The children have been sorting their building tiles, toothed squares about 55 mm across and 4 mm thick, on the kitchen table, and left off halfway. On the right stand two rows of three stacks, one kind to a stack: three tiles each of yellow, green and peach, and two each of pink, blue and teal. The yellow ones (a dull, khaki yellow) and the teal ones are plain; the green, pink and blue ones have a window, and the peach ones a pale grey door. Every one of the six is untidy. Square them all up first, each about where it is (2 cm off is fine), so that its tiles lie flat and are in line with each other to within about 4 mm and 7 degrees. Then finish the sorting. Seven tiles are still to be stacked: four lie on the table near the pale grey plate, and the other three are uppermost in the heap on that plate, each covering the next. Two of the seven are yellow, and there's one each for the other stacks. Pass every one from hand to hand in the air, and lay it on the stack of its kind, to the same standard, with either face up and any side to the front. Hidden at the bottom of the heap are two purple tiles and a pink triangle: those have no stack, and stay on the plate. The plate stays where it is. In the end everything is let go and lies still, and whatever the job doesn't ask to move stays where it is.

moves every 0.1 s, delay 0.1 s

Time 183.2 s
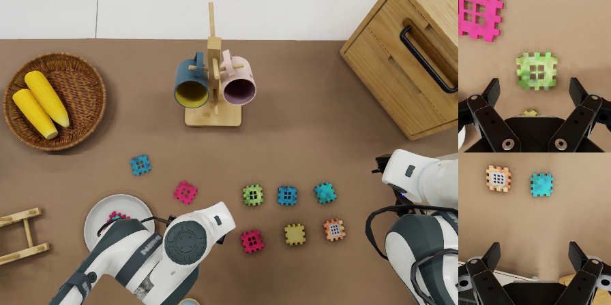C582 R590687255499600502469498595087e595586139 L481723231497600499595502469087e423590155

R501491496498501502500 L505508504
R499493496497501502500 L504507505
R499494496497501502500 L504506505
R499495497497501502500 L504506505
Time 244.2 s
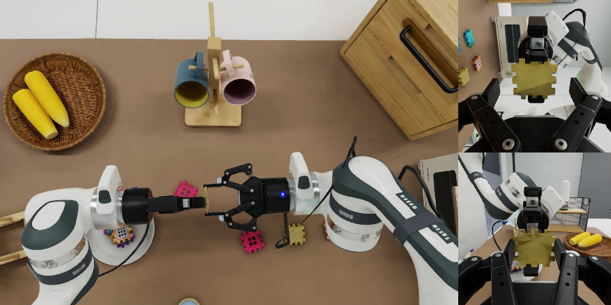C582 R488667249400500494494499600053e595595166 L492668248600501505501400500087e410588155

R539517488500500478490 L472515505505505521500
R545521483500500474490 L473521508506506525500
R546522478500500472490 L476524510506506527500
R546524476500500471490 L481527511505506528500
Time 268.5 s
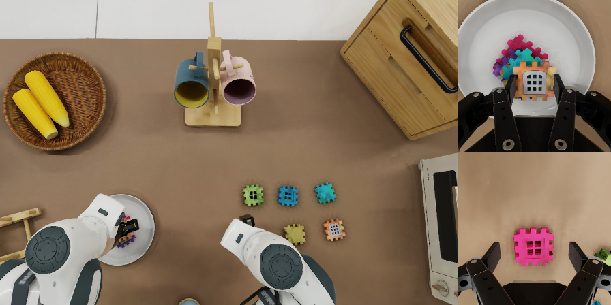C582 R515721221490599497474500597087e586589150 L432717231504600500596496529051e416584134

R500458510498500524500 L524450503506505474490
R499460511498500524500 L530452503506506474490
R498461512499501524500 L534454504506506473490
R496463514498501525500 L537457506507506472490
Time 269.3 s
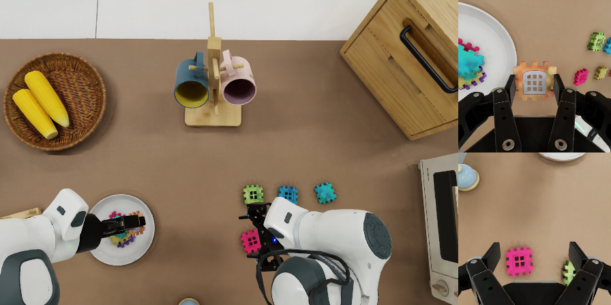C582 R509699228443581491481498598087e589587140 L448694236553584507582447522051e413583126

R487464524498502527500 L541465513507505471490
R486465526498502527500 L542468515508505471490
R485468527498502527500 L542469516508505471490
R484470529498502527500 L542471517508504471490
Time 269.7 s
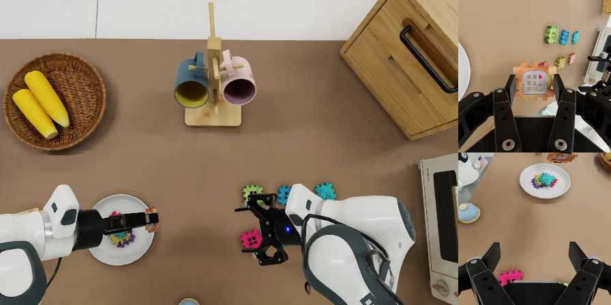C582 R505687233423563490485498599087e591587142 L460685239575566508564425516051e412583129

R483471530498503528500 L541471517508504471490
R482473531497503528500 L541472518508504472490
R482474532497503528500 L541473518508504472490
R482477531498503526500 L540475518508503473490
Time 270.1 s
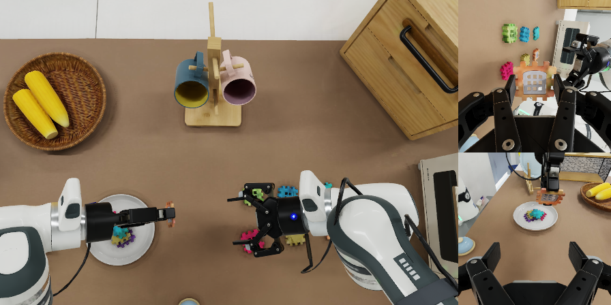C582 R499677238409540490488499599087e592588149 L472677243590543508542410510051e410584137

R484481529499504523500 L536478517507502476490
R486485526499504520500 L530482516507501479490
R492492520500503513500 L519487513506500486490
R493495517501503512500 L515489511506500486490
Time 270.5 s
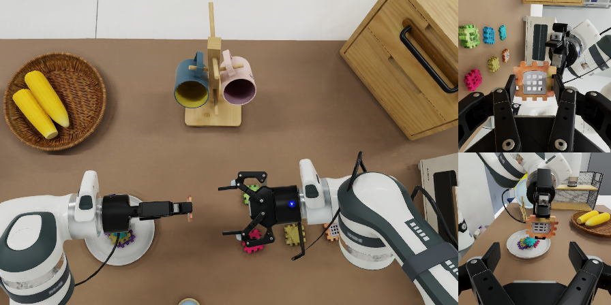C582 R493670244402518491491501600087e594591157 L482672246598521506521402507051e410585146

R493496516501503512500 L514488509506500486490
R493497514501503513500 L514488508506500486490
R493499514500503512500 L513491508506500487490
R494501513501503510500 L511492508505499489490
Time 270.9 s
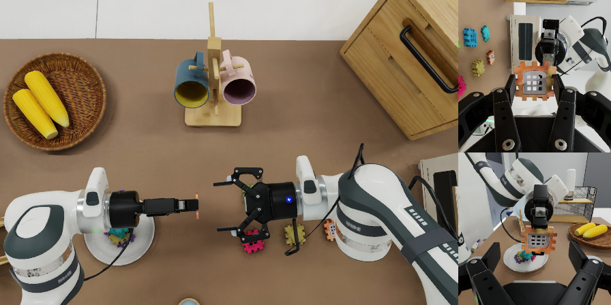C582 R491667246401507492492502600087e594592161 L486670247599509505509401505051e410587151

R494502512501502507500 L511493508505499492490
R494502511502502504500 L511493507504498495490
R493502510502502502500 L512493506504498497490
R494503509502502501500 L510492505504498498490
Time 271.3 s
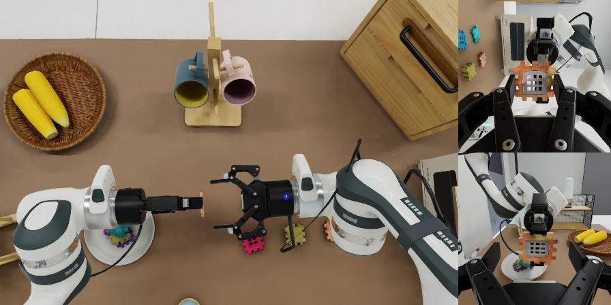C582 R489666247400501492492503600087e594594165 L489669248600503504503400504051e410588155

R495504508502503501500 L508493504504498498490
R497506508502503501500 L505495504504498498490
R498507508502503500500 L503496505504497499490
R499508508502503500500 L503497505504497499490
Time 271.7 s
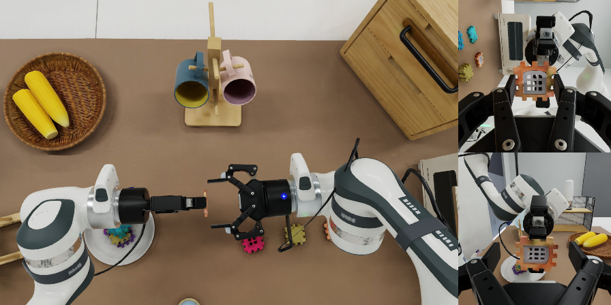C582 R488665247400500492492502600087e594594165 L490668248600502504502400503051e410588155

R499508508502503500500 L503497505504497499490
R499508508502503500500 L503497504504497499490
R499508508502503500500 L503497504504497499490
R499508508502503500500 L503497504504497499490
R499508507502502500500 L503497504504497499490
R499506506 L503497504504497499490
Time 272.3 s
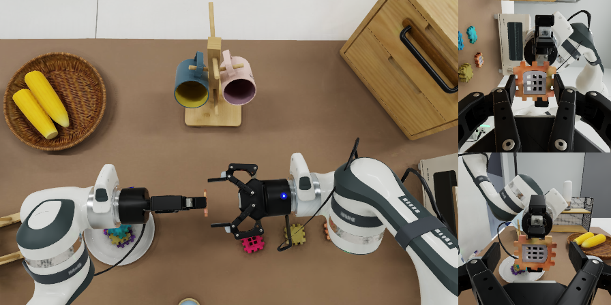C582 R488666248400499493493502600087e594594165 L490668248600502504502400503051e410588155

R499504504 L502498503503498499490
R499502504 L500500502
R500501503 L499501501
R500501502 L498502501
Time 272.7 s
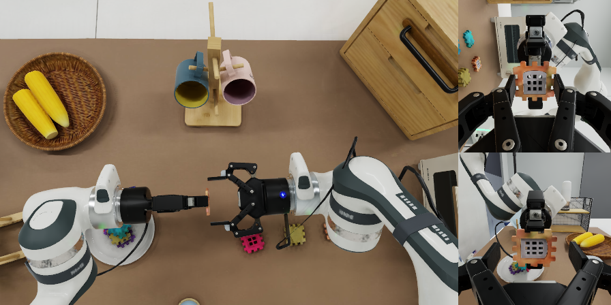C582 R488667248400499493493501600087e594595167 L491667249600500505500400500051e410588155

R500501502 L498502501
R500501502 L498502501
R500501502 L498501501
R500501502 L498501501
R500501502 L499501501
L499501501
L499502501
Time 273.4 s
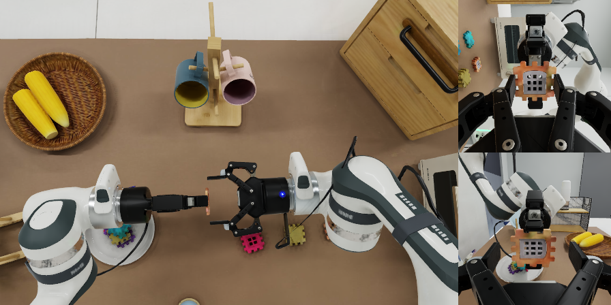C582 R487667249400499494494501600087e594595167 L491667249600500505500400500051e410588155

L499502501
L499502500
L499501500
L499501500
hold
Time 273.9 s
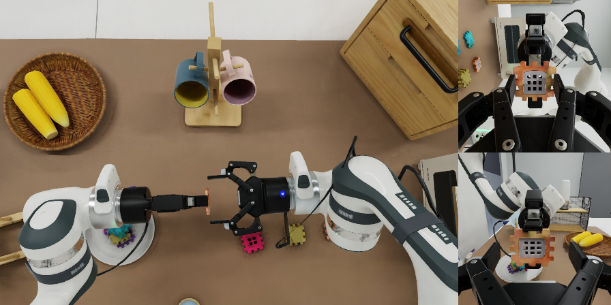C582 R488667249400500494494501600087e594595167 L491667249600500505500400500051e410588156

hold
R500500499500500500460
R500500499500500500460
R500500499500500500460
